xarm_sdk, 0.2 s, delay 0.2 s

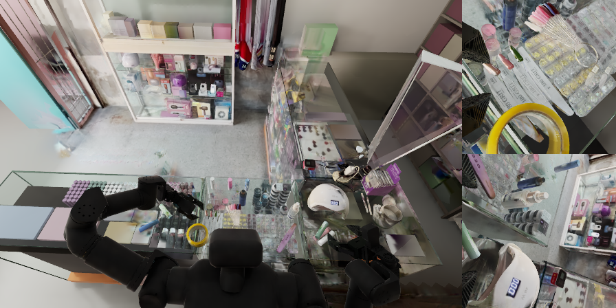R 267 -444 177, 76 29 -59, 37 -93 3, 95. L 368 180 57, 2 -48 -88, -79 53 -31, 39. Camera -108 -3 1114, 64 3 -77, 4 -100 0
right.set_servo_cartesian([266.7, -444.3, 177.5, 176.9, -54.1, 24.4])
right.set_gripper_position(850)
left.set_servo_cartesian([368.0, 180.0, 57.3, -160.5, -21.3, -131.5])
left.set_gripper_position(353)

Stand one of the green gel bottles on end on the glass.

left.set_servo_cartesian([379.2, 325.7, 57.6, -176.0, -0.8, -131.9])
left.set_gripper_position(358)
